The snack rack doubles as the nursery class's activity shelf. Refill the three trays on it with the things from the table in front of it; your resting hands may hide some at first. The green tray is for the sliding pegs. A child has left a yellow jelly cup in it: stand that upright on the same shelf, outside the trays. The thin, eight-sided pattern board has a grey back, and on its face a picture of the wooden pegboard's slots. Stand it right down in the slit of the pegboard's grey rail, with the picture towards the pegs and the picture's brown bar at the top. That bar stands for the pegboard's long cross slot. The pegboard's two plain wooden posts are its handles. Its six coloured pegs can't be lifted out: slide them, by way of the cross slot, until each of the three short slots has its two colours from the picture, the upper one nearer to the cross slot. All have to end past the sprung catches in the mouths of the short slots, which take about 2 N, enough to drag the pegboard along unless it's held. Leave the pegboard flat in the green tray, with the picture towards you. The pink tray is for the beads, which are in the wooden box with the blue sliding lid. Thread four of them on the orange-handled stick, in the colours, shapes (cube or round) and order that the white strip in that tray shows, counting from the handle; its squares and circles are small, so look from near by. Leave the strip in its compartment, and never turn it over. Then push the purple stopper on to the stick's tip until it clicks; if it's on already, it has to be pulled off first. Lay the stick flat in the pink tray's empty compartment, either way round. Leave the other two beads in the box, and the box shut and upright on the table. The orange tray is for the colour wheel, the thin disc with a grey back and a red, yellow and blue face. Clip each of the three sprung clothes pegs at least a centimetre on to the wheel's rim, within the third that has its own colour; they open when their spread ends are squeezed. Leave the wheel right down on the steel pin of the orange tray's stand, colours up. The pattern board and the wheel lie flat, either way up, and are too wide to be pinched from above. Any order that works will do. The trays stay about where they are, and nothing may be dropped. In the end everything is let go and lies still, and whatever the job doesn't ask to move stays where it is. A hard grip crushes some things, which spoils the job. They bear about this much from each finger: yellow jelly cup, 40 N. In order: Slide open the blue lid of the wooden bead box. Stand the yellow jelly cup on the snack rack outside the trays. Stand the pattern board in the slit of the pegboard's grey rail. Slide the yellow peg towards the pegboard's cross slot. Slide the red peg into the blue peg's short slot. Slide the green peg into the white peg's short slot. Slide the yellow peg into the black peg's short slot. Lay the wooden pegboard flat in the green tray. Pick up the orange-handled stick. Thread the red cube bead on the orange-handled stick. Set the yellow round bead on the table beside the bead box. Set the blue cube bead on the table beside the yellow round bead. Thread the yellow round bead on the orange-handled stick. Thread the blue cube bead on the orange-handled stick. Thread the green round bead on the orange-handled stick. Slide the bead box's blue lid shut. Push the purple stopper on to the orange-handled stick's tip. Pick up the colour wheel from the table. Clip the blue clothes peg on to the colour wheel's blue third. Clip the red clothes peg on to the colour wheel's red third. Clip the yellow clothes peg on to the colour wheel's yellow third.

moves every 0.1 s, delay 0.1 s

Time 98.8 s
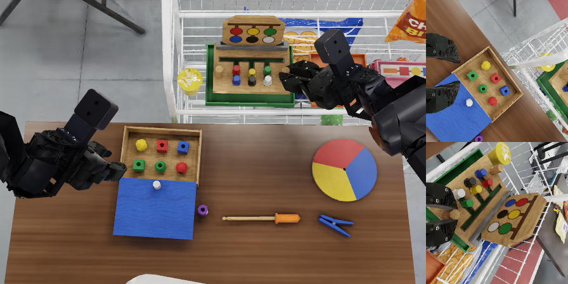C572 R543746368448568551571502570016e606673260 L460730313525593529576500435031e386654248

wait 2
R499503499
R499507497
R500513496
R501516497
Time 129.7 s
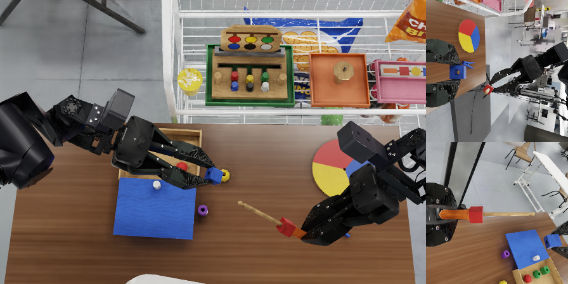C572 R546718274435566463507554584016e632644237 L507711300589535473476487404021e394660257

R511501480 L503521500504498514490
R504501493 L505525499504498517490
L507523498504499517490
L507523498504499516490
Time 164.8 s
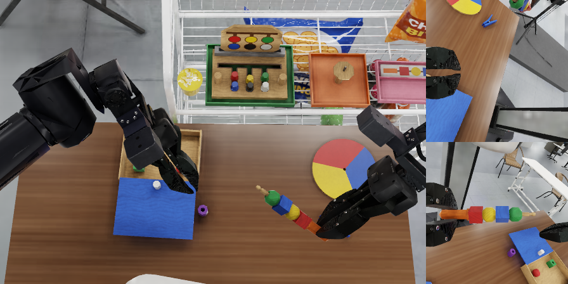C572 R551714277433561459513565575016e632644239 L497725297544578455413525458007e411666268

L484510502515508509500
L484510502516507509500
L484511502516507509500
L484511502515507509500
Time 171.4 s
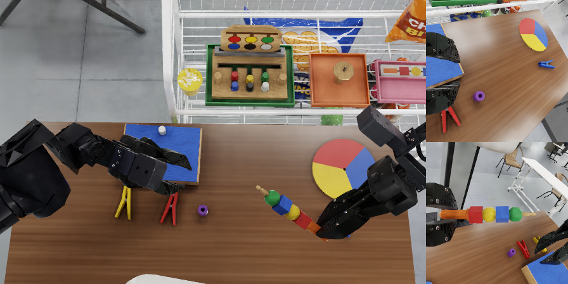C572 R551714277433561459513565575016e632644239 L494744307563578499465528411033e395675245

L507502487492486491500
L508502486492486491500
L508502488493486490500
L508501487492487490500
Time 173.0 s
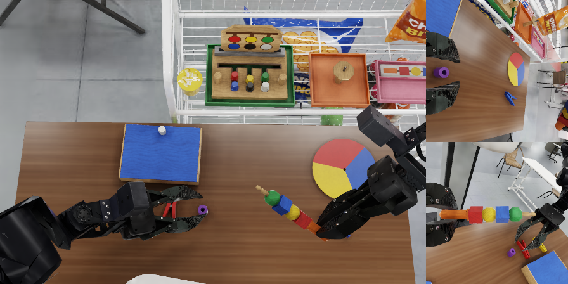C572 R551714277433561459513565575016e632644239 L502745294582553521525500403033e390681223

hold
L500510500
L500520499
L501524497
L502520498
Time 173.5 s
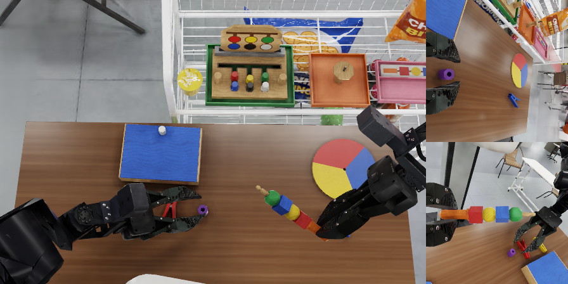C572 R551714277433561459513565575016e632644239 L502750295582553522526500403033e391683223

L502519499
L502519498
L502513498
L502507498
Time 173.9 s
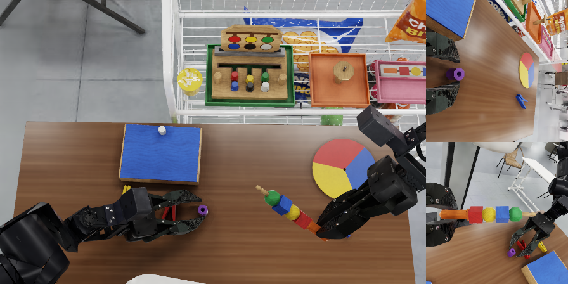C572 R551714277433561459513565575016e632644239 L502758294582553522526500403033e394686223

L502502499500500499467
L502501498500500499467
L502500498500500500476
L502500499500500500482
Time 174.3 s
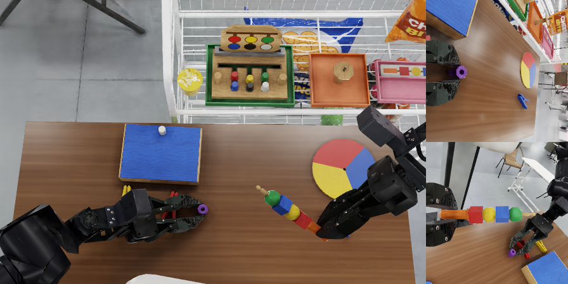C572 R551714277433561459513565575016e632644239 L502759294582553522526500403019e394686222

L501500499500501500482
L501500500500501500482
R486502505499502499490 L500487501
R473503511497504498490 L499474501
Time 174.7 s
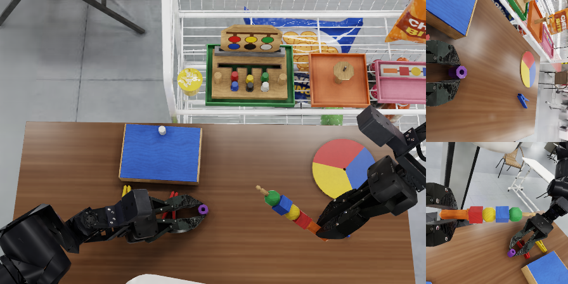C572 R550715277433562459514565574016e631644240 L502758294582553521525500403019e394686223

R467502514497505499490 L497467504
R481501511499503499490 L497480503
R481502510498503499490 L488485508500499501490
R473503514497505499490 L478483512499498502490
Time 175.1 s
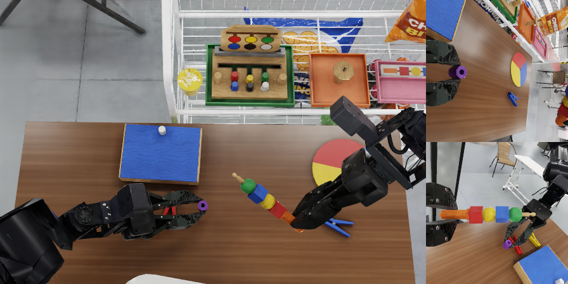C572 R539716282432561460520568571016e627648248 L501749294582553521526499403019e390682223

R467502515497505499490 L474478517500499503490
R481502510498503499490 L484486510
R480502509498503499490 L482489512501499502490e495493499
R473503513497505499490 L475489513499499502490e493490499
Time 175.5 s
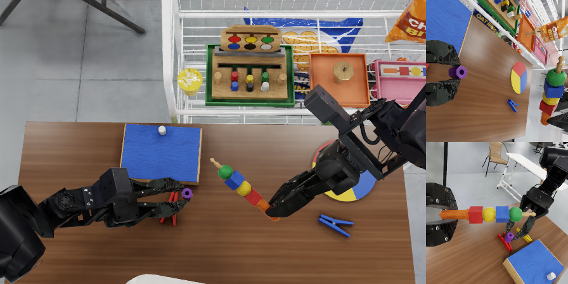C572 R529718287430561462525570567016e620653256 L493742299580556522527500404019e387676224

R467502514497505499490 L469486518499499503490
R481503510498504499490 L479491513
R480502509498504500490 L481489514503499504490
R473504513497505499490 L477487515504499506490
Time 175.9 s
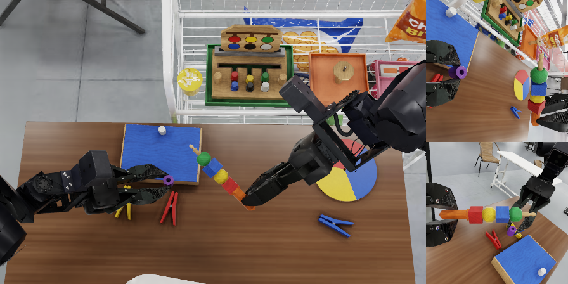C572 R519719292429561465530572563016e613657263 L484738305578559523528500404020e384672224

R466503514496505499490 L472483521505499507490
R481502510498503499490 L482489513503500504490
R481502510498503499490 L488491511505500505490
R473503514497505499490 L488491512507500508490
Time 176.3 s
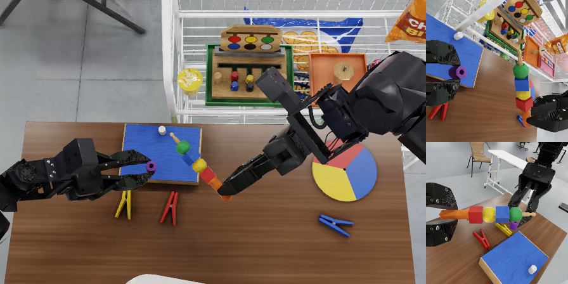C572 R508720296428561466535574558016e605660269 L476734311573563527529508405020e382667225

R466502514497506499490 L487487514509501510490
R481502510498504499490 L492490510506501506490
R495500503e498492505 L493491510508501507490
R501500502e503489503 L491490513512501512490
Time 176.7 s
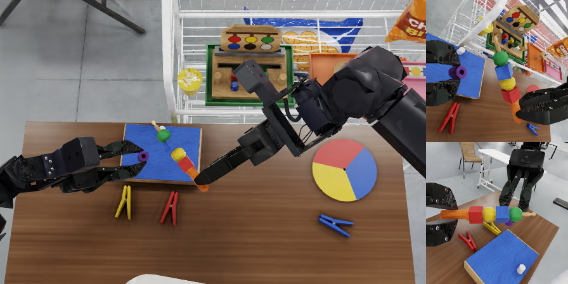C572 R498721301427560468539575553016e597662273 L472730316566567534526521406020e380665226

R503500501 L493487513514501513490
L495488512514501513490
L496490510514502513490
L498490510514502512490
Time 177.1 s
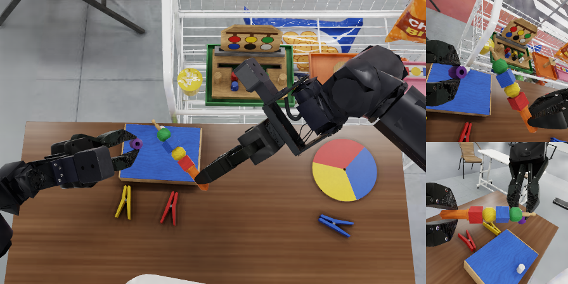C572 R499721301427560469539575553016e598660273 L469726321554570547519544413020e380663226

L499491509514502513490
L501491509514502513490
Re502492502 L504491508514502512490
Re502491502 L503492508514502512490
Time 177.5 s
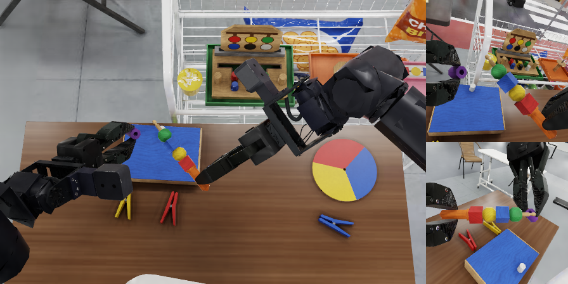C572 R499721301427560469539575553016e598660273 L468723326542567561507565424020e381664228

L504492507514503512490
L503492507514503512490
L503493507513502512490
L503494506513502512490e508513505
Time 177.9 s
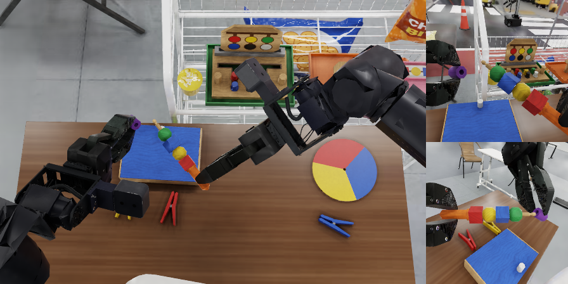C572 R499721301427561469539575553016e599658274 L468719330532558574492580441020e383667230

L505493507514502512490
L502496507513502512490
L503495507513502512490
L501494508514501513490
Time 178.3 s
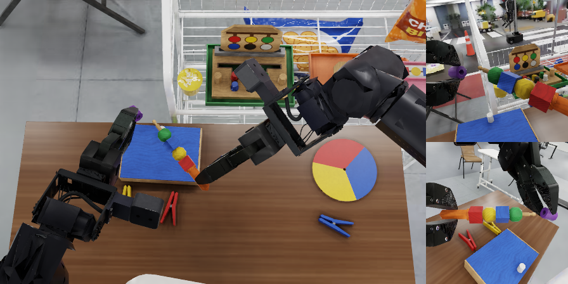C572 R499721301427561469539575553016e599658274 L469716333525546585476588460020e386672232

L504494507513502513490
L503495507512502511490
Re501494502 L502496505508501507490
Re501494502 L503500500504500504490
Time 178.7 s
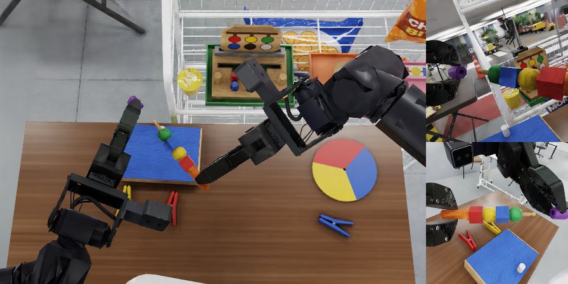C572 R499721301427560469539575553016e599658274 L470713336521533592460589477020e389675234

L505499498504500504490
L507500496504501504490
L507501496504501504490
L506501496504500504490
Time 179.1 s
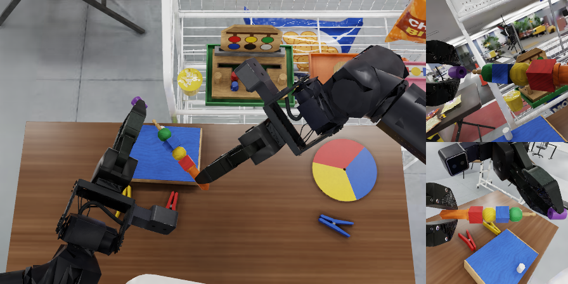C572 R499721301427560469539575553016e599657274 L472712335520527594455588484020e391678235

L503501498
L501502499
hold
hold
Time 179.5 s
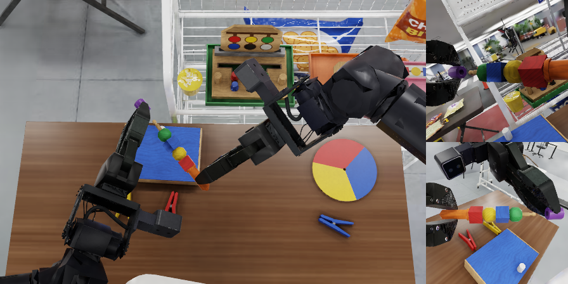C572 R499721301427561469539575553016e599656274 L473712335519525595453587486020e393680235

hold
L504502495
L509503490501499500490
L508504492
L507504493
L506502493
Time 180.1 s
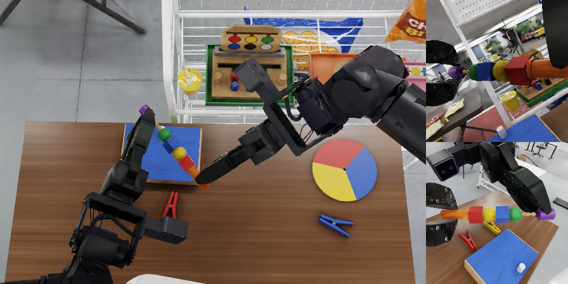C572 R499721301427560469539575553016e599656274 L476713332519524595453587487020e395682235

L506503494
L504503496
L504502496
L504502495
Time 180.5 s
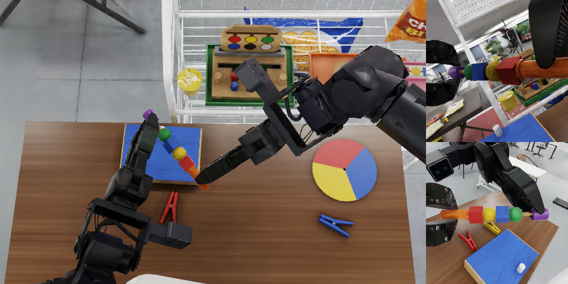C572 R499721301427560469539575553016e599656274 L478714330519524595453587487020e396683235

L505502495
L506502494
L506503494
L503501497
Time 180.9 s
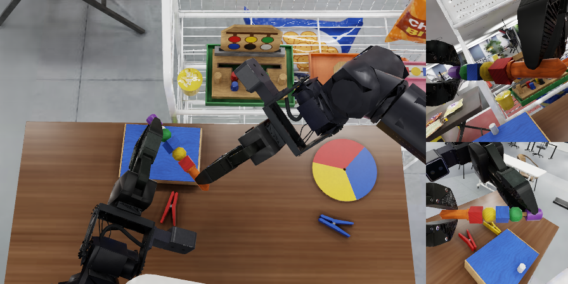C572 R499721301427560468539575553016e599656274 L479714328518524595453587487020e397685234

L503501498
L502501498
L502501498
L502501498
L502501498
L502501499
L502501499
L502501499
L502501499
L502501499
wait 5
L501500500500500500520
L500500501500500500520
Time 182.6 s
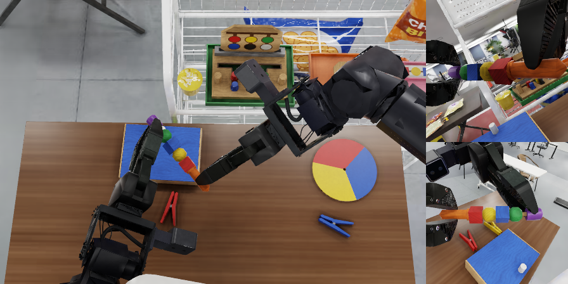C572 R499721300427561468539575553016e599656274 L479715327518524595453587487020e397685234

L500500501500500500517
R501502498 L495498504500499500508
R501502498 L483490498
L471482492
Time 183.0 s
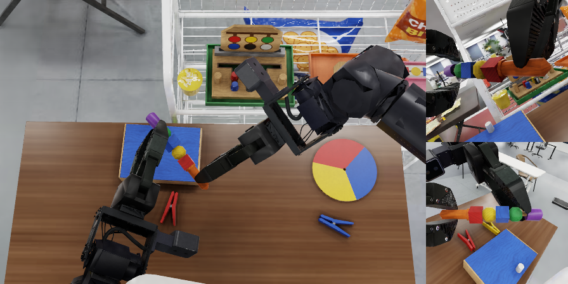C572 R499721301426560469539575553016e599656274 L480715326520525595453587486038e397684234

L468482490
L480491495
L490497501
R513501508498507498490 L494499503
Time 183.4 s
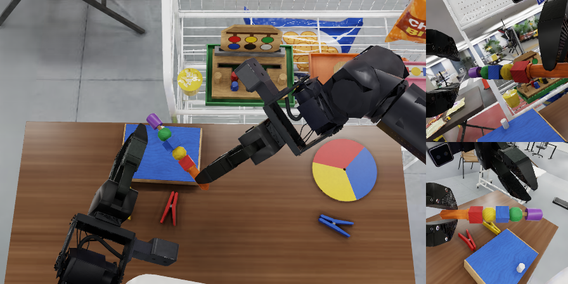C572 R499721301427560469539575553016e600656274 L473710323519525595453587486038e390678230

R525501516497515496490 L494498503
R522502514498512497490 L496498503
R519501512497511498490 L497499502
R524500516496515497490 L498499502
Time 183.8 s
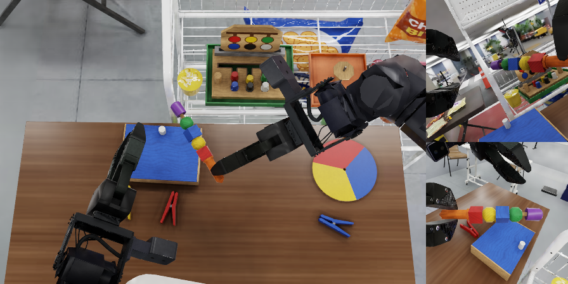C572 R506722305425563478550575543016e605656270 L472710323519525595453587486038e390678230

R520502513498511497490
R519501512497511498490
R524500515496515497490
R533504520496519495490
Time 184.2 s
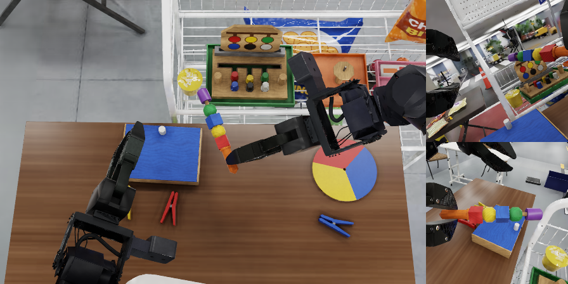C572 R515722311425565489560575529016e611655265 L471709323518525595453587486038e390678230

R530503517496518496490
R531503516495518496490
R531503516495518495490
R531503517496518495490
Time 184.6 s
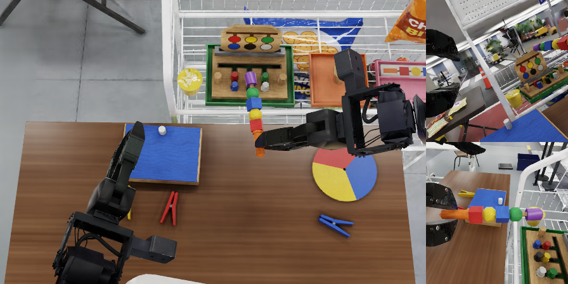C572 R528723319428570505570571506016e619653257 L471709323518525595453587486038e390678230

R530503517496518496490
R530504516495518496490
R530504516495517496490
R518502509497510497490
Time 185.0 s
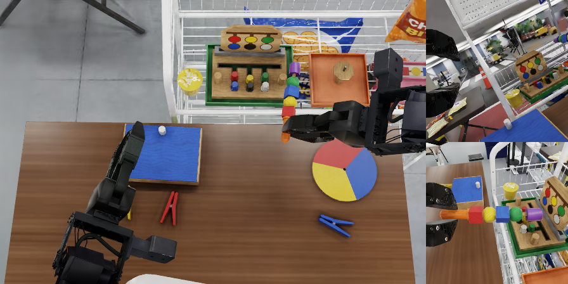C572 R541724327436575519573566482016e625650251 L471709323518525595453587486038e390678230

R518503510497510497490
R525504514496515497490e506502489
R520503510498511497490e505503490
R518503509498510498490
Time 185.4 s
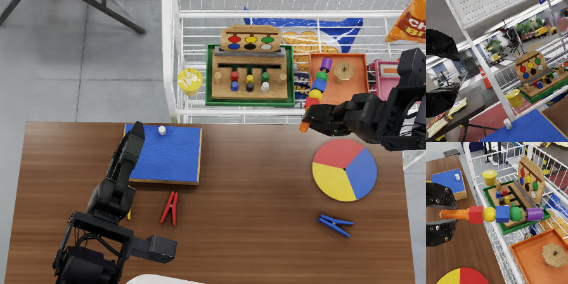C572 R551726332444579526571562466016e627650247 L471709323518525595453587486038e390678230

R524503515496515497490
R520503511497511497490
R517502510498510498490
R525505515497515496490
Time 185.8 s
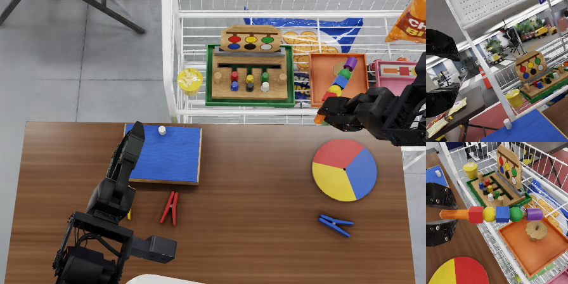C572 R559727337452582531566557452016e628649245 L471709323518525595453587486038e390678230

R520503510498511497490
R517503509497510498490
R526506515496515496490
R518503512498511497490
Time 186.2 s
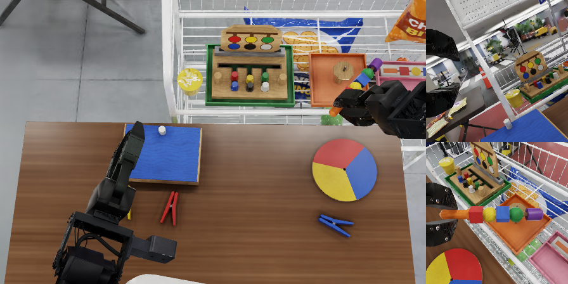C572 R568729342462586535558551437016e628649244 L471709323518525595453587486038e390678230

R516503511498510498490e498508499
R524506515496515497490e496511502
R517505510498511498490
R516504511498511498490
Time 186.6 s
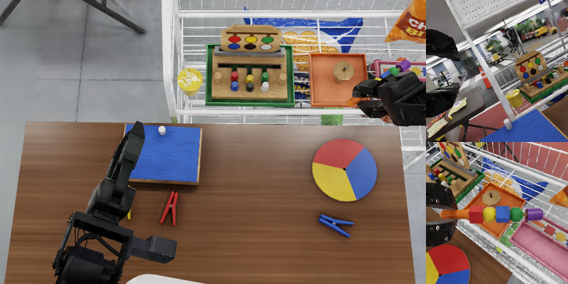C572 R578731347473589537548546425016e627652245 L471709323518525595453587486038e390678230

R524506515496515497490
R529507518496518496490
R530506520496518495490e488516511
R529507519496518496490e485519513
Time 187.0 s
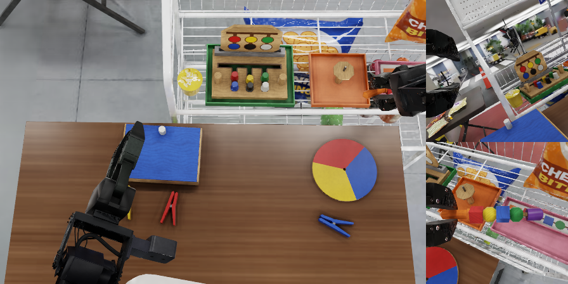C572 R588734353487592537532539414016e625654248 L471709323518525595453587486038e390678230

R529508519496519497490
R518505511498511498490
R515502512499509498490
R521504513497512497490
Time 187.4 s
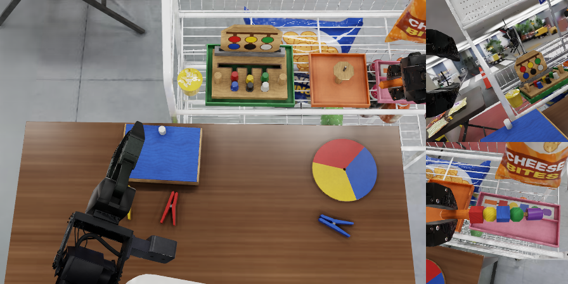C572 R598737358498594534515534407016e619660253 L471709323518525595453587486038e390678230

R520504513497511497490e484511513
R515506510499508498490e486512509
R510510505499507499490
R508511503499505499490
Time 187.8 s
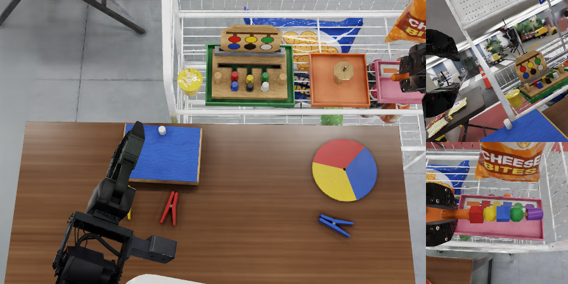C572 R605740363506595530503530405016e614663258 L471709323518525595453587486038e390678230

R506508504499503499490
R506505504499503499490
R505504503
R505504503500503500490
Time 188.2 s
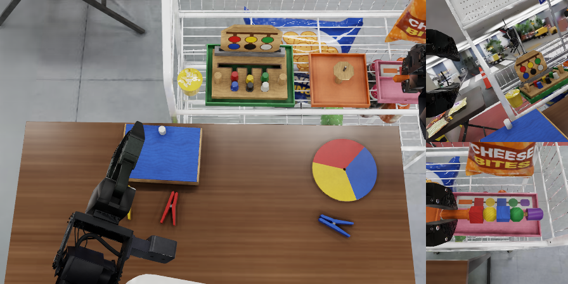C572 R607743364508596528499529404016e611665260 L471709323518525595453587486038e390678230

R506504503500503499490
R503503503
R502501502
R501500502
